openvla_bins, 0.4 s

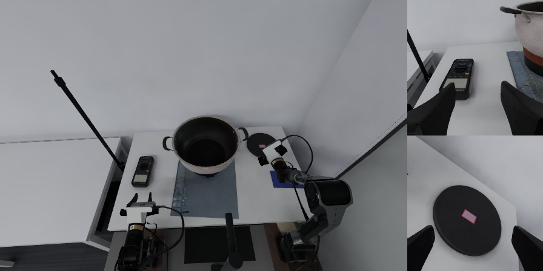R 343 79 945, -1 -41 91, 81 -54 -23, 88. L -256 260 753, -8 -60 80, 100 -2 8, 51. Camera 891, -2 -65 -76

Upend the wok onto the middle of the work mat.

125 126 125 130 118 144 254 128 128 128 128 128 128 143
